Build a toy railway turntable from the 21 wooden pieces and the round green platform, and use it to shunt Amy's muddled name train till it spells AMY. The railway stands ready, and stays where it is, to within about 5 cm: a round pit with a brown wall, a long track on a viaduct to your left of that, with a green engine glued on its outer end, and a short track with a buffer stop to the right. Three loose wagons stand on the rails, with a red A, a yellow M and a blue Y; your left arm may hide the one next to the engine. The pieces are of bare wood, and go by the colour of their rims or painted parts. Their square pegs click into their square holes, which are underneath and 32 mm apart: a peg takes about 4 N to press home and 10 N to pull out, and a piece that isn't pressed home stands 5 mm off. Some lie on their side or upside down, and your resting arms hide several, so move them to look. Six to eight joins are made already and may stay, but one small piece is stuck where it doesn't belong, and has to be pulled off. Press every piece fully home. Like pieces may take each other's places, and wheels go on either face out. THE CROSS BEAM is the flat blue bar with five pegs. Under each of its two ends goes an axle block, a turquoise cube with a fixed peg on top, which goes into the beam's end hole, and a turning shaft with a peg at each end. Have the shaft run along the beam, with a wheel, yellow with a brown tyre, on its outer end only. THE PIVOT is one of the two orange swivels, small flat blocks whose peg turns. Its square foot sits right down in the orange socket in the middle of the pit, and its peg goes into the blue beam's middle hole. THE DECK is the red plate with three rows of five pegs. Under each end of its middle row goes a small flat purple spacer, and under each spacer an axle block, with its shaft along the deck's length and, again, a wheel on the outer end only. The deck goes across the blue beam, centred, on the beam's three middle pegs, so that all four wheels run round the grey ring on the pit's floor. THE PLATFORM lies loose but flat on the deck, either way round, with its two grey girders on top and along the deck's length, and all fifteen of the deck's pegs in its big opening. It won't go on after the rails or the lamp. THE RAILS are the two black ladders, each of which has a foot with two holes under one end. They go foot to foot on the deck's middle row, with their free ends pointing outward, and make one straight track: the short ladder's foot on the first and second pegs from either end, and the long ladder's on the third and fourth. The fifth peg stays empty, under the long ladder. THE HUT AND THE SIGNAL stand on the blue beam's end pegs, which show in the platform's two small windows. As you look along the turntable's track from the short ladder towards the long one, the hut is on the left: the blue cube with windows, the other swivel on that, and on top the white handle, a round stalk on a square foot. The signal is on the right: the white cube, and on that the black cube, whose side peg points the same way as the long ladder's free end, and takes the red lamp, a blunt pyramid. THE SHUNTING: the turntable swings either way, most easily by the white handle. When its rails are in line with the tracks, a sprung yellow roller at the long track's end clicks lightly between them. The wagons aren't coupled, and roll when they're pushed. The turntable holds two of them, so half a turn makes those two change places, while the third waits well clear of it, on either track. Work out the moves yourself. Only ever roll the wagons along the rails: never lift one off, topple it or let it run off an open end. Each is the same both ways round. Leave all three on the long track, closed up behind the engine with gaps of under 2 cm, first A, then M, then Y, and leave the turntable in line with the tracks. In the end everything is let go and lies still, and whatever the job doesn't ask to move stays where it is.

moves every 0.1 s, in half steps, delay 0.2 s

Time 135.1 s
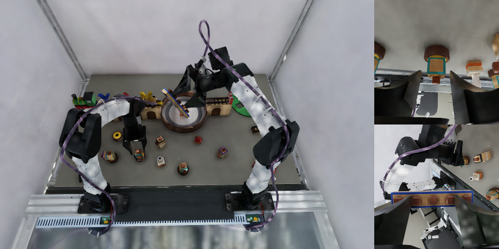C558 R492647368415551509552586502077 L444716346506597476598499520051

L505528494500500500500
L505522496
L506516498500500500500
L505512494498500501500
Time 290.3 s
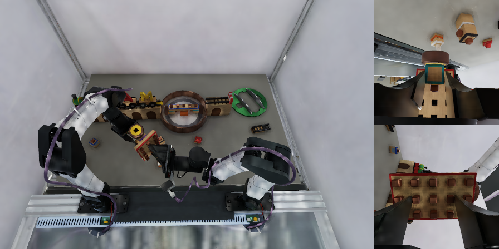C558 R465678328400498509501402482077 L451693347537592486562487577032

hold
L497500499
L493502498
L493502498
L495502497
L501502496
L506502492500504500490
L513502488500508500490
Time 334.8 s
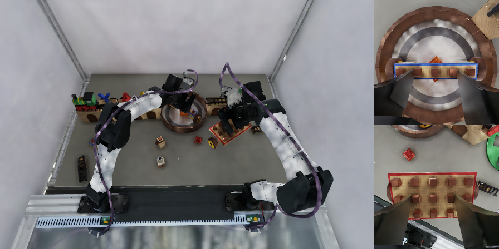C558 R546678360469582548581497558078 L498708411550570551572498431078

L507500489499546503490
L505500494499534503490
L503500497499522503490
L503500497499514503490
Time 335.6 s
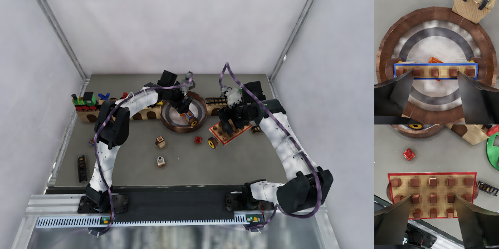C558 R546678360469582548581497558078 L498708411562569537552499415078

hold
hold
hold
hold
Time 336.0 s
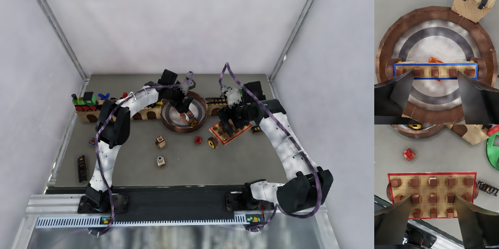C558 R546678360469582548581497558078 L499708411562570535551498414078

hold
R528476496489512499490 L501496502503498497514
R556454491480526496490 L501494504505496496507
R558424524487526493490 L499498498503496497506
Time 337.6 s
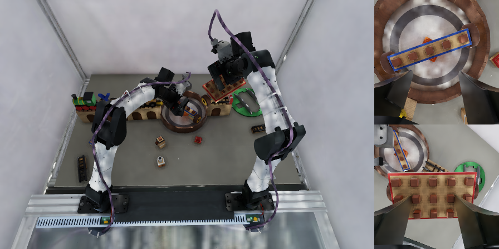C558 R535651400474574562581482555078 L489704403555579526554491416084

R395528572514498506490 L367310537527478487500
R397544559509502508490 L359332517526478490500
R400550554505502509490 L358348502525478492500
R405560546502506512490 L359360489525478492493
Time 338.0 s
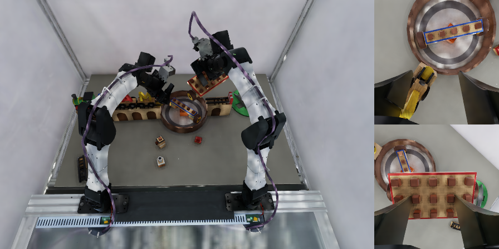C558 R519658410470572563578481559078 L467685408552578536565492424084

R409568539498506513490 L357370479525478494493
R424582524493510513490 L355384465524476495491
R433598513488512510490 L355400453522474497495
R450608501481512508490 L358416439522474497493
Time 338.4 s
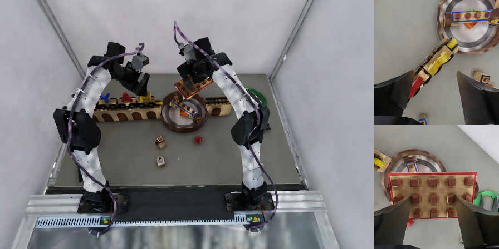C558 R505669415466572560579487560078 L442673406545577546576494435076

R464616492478512505490 L362426432523472499495
R477608486478512503490 L369436421525472499493
R486596481480510502490 L373442416525470501495
R489564485487508500490 L382456405526470502492
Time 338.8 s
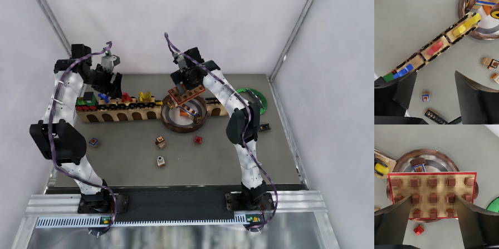C558 R499685414467578554582495557078 L417668394535577553587494451068

R490538488494504500490 L389466400526468504495
R491520492 L402486392525466507492
R491516492 L410498392526466509495
R495518491 L423516394526464511492
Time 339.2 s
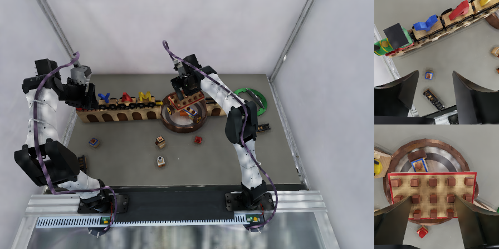C558 R499691413469580552584497555078 L397668373523577560596493472060

R497518490 L429526399529462514495
R496518489 L439546406528462516500
R496514489 L446558412529460520500
R498506492 L453574422528460523500
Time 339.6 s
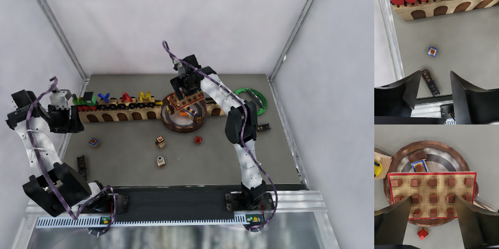C558 R499692413469580551584498555078 L387679350508577563600492497052

R497496499 L457584430526458523500
R501492502 L462592445524460524500
R503492503 L461596456522460525500
R503492503 L462576480520470525500
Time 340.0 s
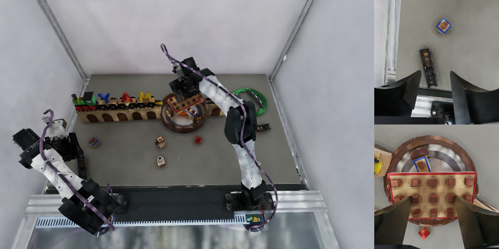C558 R498694412469581550583498555078 L385698331491576564597493522052

R503492501 L460552500518476524500
R503492503 L457520522518486524500
R502490506 L454502533516492524500
R499498504503500501490 L458488532513496523500
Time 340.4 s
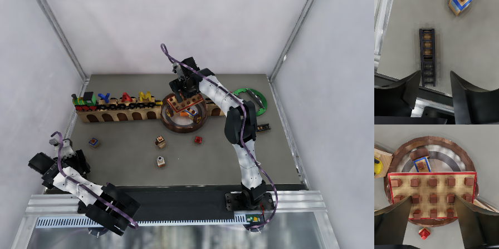C558 R498694412469581550583498555078 L386714325483576563594493534052

R495506506 L463482528512498519500
R494516500 L468480525510498518500
R496528495499500498490 L469480522510498518500
R497524490 L469480522510498518500
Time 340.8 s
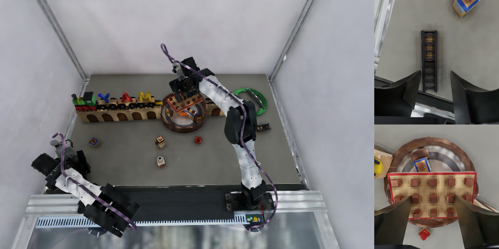C558 R497694412468580551583498555078 L385715326481575564593494535052

R496508495 L469478522512498517500
R494496500 L469478522512498517500
R496494499 L469478522512498517500
R497496499 L470480520512498517500
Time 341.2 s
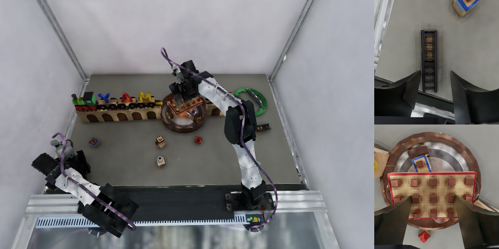C558 R497698411469581549583498555078 L385715326481575564593494535052

R497496499 L474482517509498516500
R497496499 L479486513508498512500
R499496496 L484488509505500509500
L491494505504500505500
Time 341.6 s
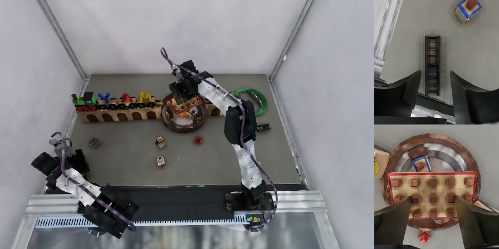C558 R497698412469581550583498555078 L382713328477572566593497536052

L496498501
R502496499
R500494500
R500494500
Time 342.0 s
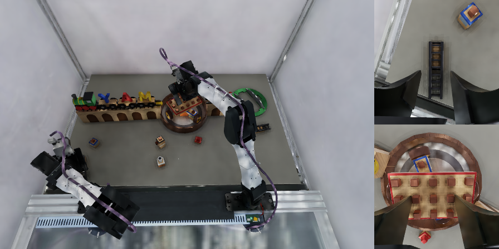C558 R497698411469581550583498555078 L381712329475570567593499536052

R500496500502488499490
R497496499502474499490
R496498499502462499490
R496498499500454500490
R497500499500452500490
R497500499497452499490
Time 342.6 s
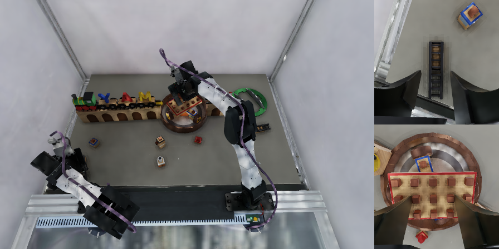C558 R496698411465581547577496564078 L381712329475570567593499536052

R499500503498464501490
R497502503498474501490
R496516501496484501490
R498522501494488500490
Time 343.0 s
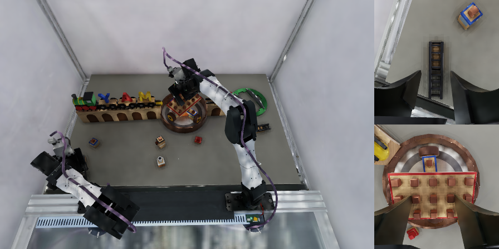C558 R496696411458580543566495575078 L381712329475570567593499536052

R500522500494490500490
R500522500492492500490
R501522502494494500490
R501520502494496500490
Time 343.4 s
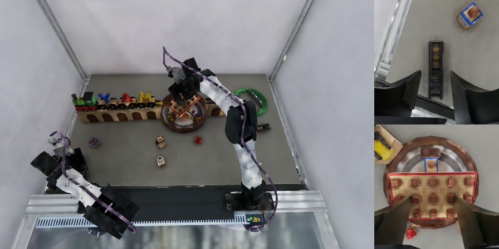C558 R496696410457580541564495577078 L381713329475570567593499536052

R501514502
hold
R498494501
R498492501
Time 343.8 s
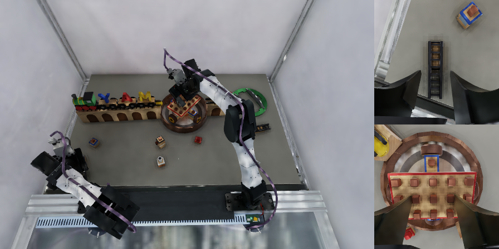C558 R496699410457582538562497578078 L381713329475570567593499536052

R500494500
R500494500
R500496500
R500496500
R500496500
R500494500
R500496500
R497498499
R495500497
R495504497498500501490
R498510501
R498514501497502499490
R497518499
R501526496495502497490
R502534493492502496490
R504536492492502494490
R503538491490502495490
R507546487487502493490
R510552484487502492490
R511556482484502490490
R512558479484502490490
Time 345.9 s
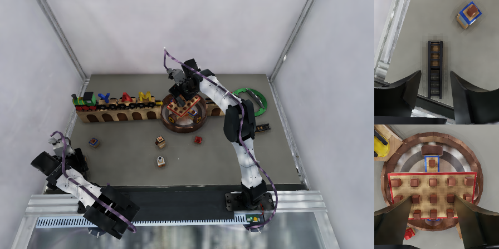C558 R496699411456582537562497578078 L381713329475570567593499536052

R503536491492502494490
R497512503500500500490
R497512503
R497512503
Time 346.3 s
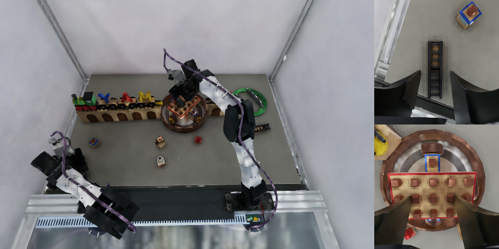C558 R496700410457582537562498578078 L381713329475570567593499536052

R496512501
R498514501
R498514501
R498514501
R498514501
R499514498
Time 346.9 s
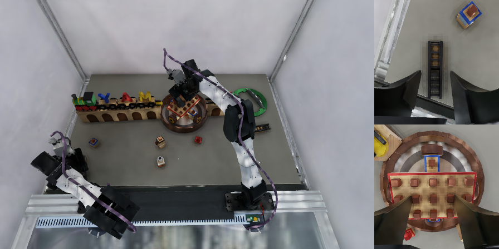C558 R496700411456582537562497578078 L381713329475570567593499536052

R499516496
R501516496
R501514496
R499510496
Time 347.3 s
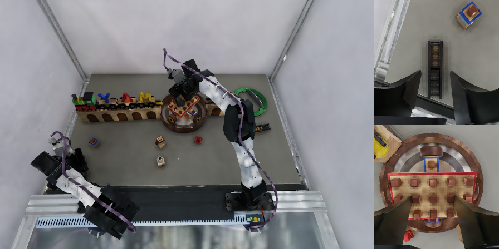C558 R496700411456582538562497578078 L381713329475570567593499536052

R499508498
R499506498
R499506498
R499506498
R499506498
R499506498
R499506498
R499506498
R499506498
R499506498
R497502499
R497498497500500500490
R494500494498500501490
R493504490
R498510486496498499490
R503514482493498498490
R498514482493498498490
R494514481493498498490
R497516478491498499490
R501518477491498497490
R501518477491498497490
R499520475491498497490
R506528477490500495490
R511536480489500491490
R512540479487500492490
R514544477486500490490
R506524486492500494490
R499504496500500500490
R499504496
R499504496
R499506496
R499506496
R499506496
R499506496
R499506496
R501506497
R499506496
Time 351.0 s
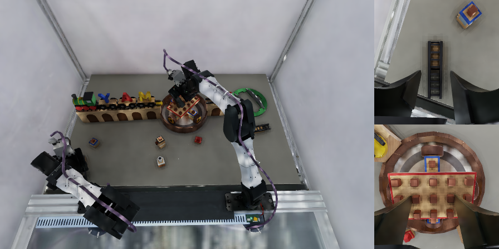C558 R495701411456582538562497578078 L381713329475570567593499535052

R499504496
R499506496
R499504496
R499506496
R499486498503500501490
R500468500505500503490
R500468500505500503490
R500470500505500503490
R500472500505500503490
R499474498
R499476498
R499478496
R499478496
R499478496
R499478496
R499478496
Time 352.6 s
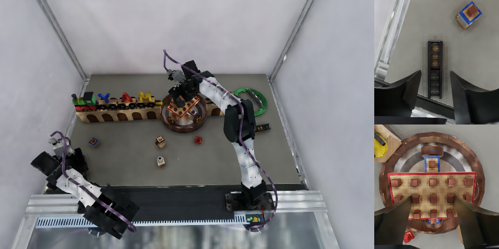C558 R495701411456581538562497578078 L381713329475570567593499535052

R499478496
R499478498
R499478498
R499480498
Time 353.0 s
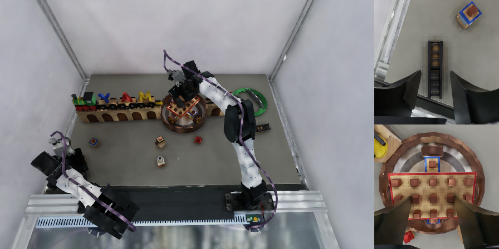C558 R495701411456581538562497578078 L381713329475570567593499535052

R499480498
R502480499
R504480501
R506482505
R506484506
R504490507
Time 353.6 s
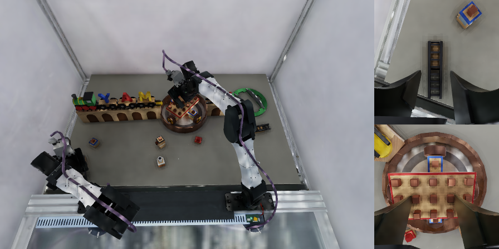C558 R495700410456581538562497579078 L381713329475570567593499535052

R504496507
R504498507
R502500506
R501498504
